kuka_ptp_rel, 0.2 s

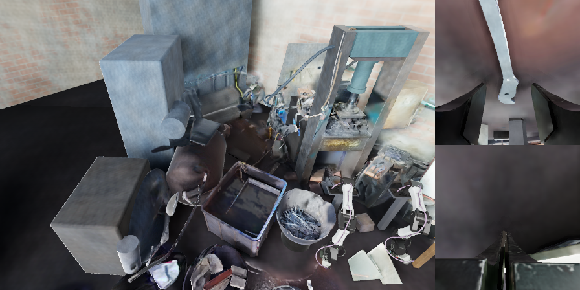R joints 162 189 76 32 -17 -39, -252 -178 33, -24 -23 -94, -40 91 -12, 0. L joints 164 195 105 -7 0 6, -256 302 18, 13 -3 -99, 37 93 3, 58. Camera -1257 1092 1836, 78 5 -62, 6 -100 0

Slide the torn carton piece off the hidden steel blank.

R: PTP_REL {A1 3.66, A2 0.42, A3 -1.92, A4 2.06, A5 -4.25, A6 6.24}
L: PTP_REL {A1 -0.03, A2 -0.48, A3 -0.75, A4 2.11, A5 0.08, A6 -0.41}
L: GRIP(58.4)
